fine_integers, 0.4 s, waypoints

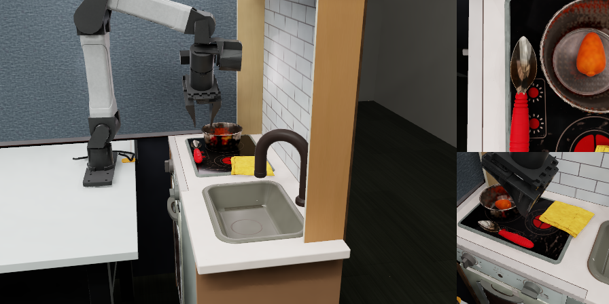R 261 2 112, 0 44 -90, 100 3 1, 38. Camera 162 -1214 496, 12 93 -36, 99 -13 0
26120,158,11168,-19451,-20010,-4631,3796

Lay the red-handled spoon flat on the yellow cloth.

24780,4081,1560,-19798,-19719,-4188,3800
